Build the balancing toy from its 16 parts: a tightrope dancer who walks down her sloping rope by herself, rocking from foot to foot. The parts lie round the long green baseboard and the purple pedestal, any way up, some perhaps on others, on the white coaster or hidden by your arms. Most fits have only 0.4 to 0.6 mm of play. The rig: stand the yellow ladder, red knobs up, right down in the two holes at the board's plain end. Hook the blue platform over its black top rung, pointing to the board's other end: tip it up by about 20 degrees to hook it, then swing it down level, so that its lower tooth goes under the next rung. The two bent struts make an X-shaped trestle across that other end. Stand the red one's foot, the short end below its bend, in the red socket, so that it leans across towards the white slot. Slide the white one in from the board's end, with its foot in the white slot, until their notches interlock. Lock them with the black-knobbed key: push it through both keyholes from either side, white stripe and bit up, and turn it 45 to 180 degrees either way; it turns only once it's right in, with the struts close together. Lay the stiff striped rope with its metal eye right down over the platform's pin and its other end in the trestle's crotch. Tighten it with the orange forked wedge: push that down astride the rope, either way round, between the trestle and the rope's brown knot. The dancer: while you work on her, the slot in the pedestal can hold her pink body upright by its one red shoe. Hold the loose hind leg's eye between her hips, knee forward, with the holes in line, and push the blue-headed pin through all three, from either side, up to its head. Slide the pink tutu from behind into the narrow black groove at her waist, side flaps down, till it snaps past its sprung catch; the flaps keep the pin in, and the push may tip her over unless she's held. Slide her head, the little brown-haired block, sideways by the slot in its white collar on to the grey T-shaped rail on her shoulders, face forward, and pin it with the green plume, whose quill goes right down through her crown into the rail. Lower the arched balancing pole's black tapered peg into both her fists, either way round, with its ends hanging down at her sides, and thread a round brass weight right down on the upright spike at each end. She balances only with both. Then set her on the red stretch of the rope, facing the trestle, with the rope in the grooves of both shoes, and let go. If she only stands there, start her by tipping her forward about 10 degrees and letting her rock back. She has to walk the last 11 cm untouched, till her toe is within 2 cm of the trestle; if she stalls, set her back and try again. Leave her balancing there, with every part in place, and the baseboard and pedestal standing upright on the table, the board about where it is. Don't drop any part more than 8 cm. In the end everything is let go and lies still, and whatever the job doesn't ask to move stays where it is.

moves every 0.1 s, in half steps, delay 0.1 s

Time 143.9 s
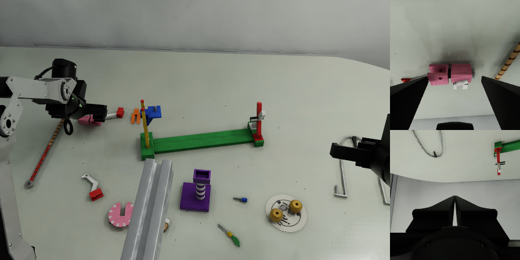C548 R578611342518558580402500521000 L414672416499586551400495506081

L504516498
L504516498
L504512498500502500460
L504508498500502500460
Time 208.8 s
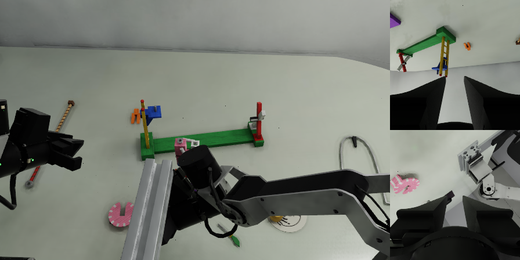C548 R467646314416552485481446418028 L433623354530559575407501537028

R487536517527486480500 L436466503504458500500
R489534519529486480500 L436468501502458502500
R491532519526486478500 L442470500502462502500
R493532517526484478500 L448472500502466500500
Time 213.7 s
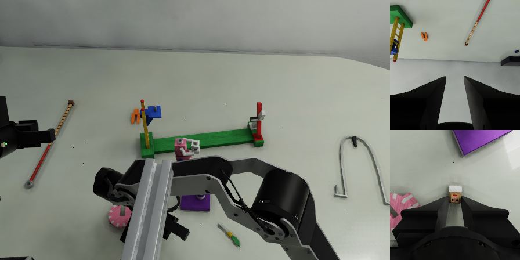C548 R476675330509598515587500450019 L415614355496557582400501495028

R504502502
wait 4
R500488498 L512502505498508500500
R500474498500502500490 L523504508496516502500
R496456500500504506490 L537508513494526502500
R490444503501504512490 L547512517494532500500
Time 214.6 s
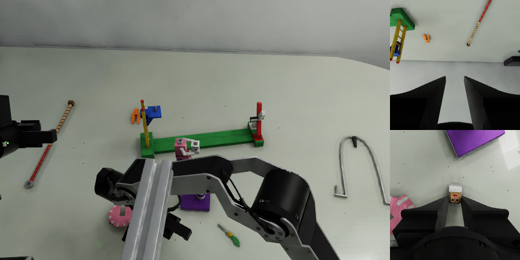C548 R478673329512598514586497449018 L418615356502559581400500503028

R490436505499508520490 L555516518492538501500
R492434505496512526490 L559516518492540503500
R496436506496516532490 L559516516492540501500
R499440508497520536490 L563516513494542500500
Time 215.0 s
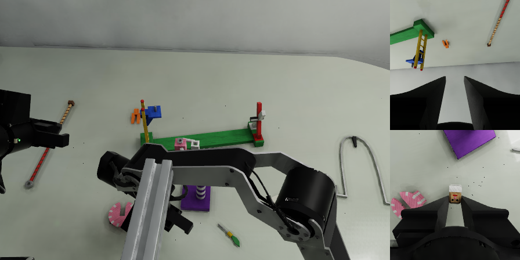C548 R478663330499599512582508443018 L428617358521563575404500528028

R502440506495520538490 L561516512494542500500
R502440506495520538490 L563514509496542498500
R505438508495520538490 L563514507496542496500
R505438508495520538490 L561514506496542496500
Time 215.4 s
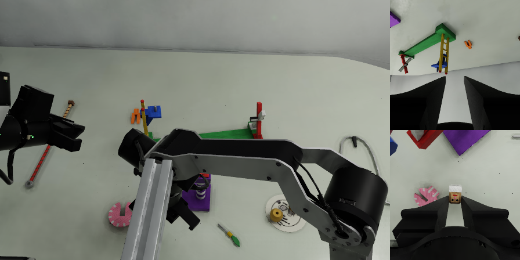C548 R478654330477597509569523432018 L439620360542564565415501553028

R505438508497522538490 L560514504498540496500
R505440508497520538490 L560512502500540496500
R504440506497518538490 L562512495500542494500
R504440506495520536490 L562510495499542492500
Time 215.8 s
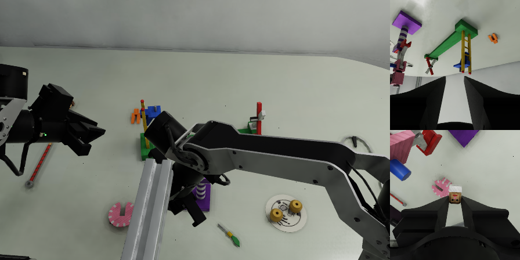C548 R479644332456589510552534422018 L450622360559562551433503574028

R504438506495520536490 L560510494501540492500
R506438506497518538490 L558510492501540490500
R506440506497518538490 L557508490501540490505
R508440505497520536490 L555508490503540488505
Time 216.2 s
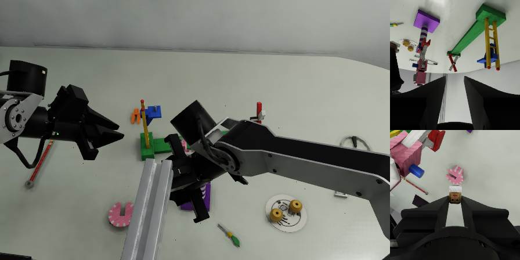C548 R480635333437577513531540414018 L460623358575557534455504589029

R508442505495518536490 L555506486503540486500
R508444505493514537490 L553506486503538486500
R511450509489512535490 L551504484505536484500
R513454513486510533490 L549504484505536482500
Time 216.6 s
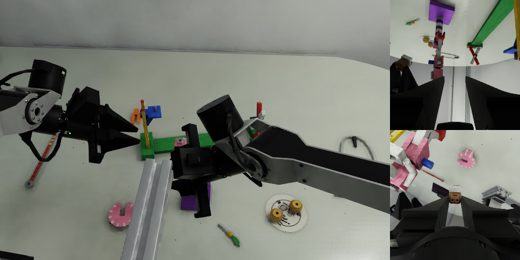C548 R481626334423562515512538408018 L470623356587547516480503598032

R515460517482508533490 L547504483505534482500
R515466519478506532490 L547504485503532482500
R518468523478504532490 L543506485503526484500
R518468525478504532490 L539508487501520488500
